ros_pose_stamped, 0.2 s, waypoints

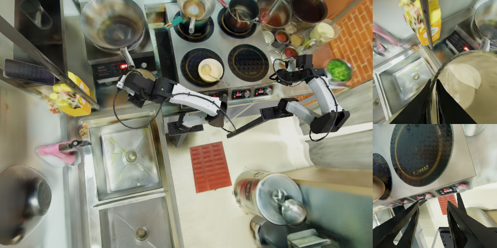R 184 -271 457, 39 23 -89, -31 -88 -36, 52. L 127 555 605, 31 57 -76, 86 -51 -3, 11. Camera -212 437 1382, 21 -14 -97, -18 -98 10
right_pose: {position: {x: 0.1841, y: -0.2706, z: 0.4574}, orientation: {x: -0.953, y: 0.192, z: -0.175, w: 0.155}}
right_gripper: {position: 0.0521}
left_pose: {position: {x: 0.1272, y: 0.5551, z: 0.6051}, orientation: {x: -0.817, y: -0.462, z: -0.293, w: 0.182}}
left_gripper: {position: 0.0108}

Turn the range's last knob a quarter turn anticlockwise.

right_pose: {position: {x: 0.1803, y: -0.2702, z: 0.4519}, orientation: {x: -0.951, y: 0.181, z: -0.175, w: 0.179}}
right_gripper: {position: 0.0531}
left_pose: {position: {x: 0.1149, y: 0.5692, z: 0.5813}, orientation: {x: -0.816, y: -0.473, z: -0.286, w: 0.169}}
left_gripper: {position: 0.0000}
